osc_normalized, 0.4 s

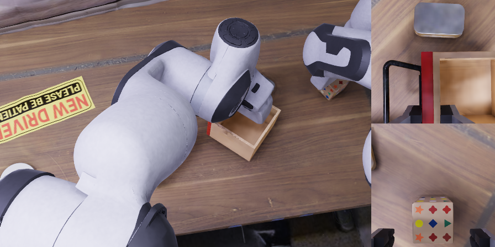R 600 -435 89, 0 0 -100, 47 -88 0, 77. L 554 -144 108, 0 0 -100, -70 -71 0, 15. Camera 152 12 1018, 37 -6 -93, -16 -99 0

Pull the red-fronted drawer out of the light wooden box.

[0.042, -0.005, -0.104, 0.000, 0.000, 0.000, -0.98, -0.008, 0.003, -0.081, 0.000, 0.000, 0.000, 0.75]
